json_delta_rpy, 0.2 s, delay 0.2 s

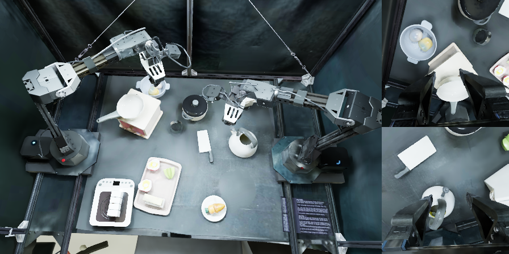R 135 -176 148, 4 9 -99, 94 -35 0, 58. L 252 136 215, 0 -3 -100, -87 -50 1, 42. Camera -320 -19 1040, 41 0 -91, 3 -100 2

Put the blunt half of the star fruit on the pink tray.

{"right": {"position": {"x": 50.0, "y": 7.4, "z": -6.4}, "rotation": {"roll": 1.0, "pitch": -0.7, "yaw": -7.1}, "grip": 0.93}, "left": {"position": {"x": 0.4, "y": 1.1, "z": 0.7}, "grip": 0.67}}
